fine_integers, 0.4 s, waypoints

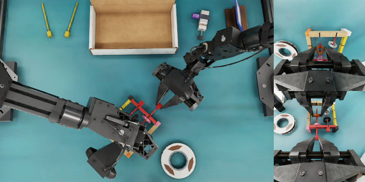R -51 -68 44, -53 54 -65, 72 70 0, 11. L -133 15 38, 5 -4 -100, 71 71 1, 30. Camera -166 4 766, 21 0 -98, -2 -100 0
-5142,-6828,4407,-9001,-21310,-4088,1103,-13301,1496,3826,11810,28467,-290,3049

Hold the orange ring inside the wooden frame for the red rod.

-5150,-6832,4425,-8994,-21299,-4091,0,-13108,1115,4025,11847,28474,-355,0
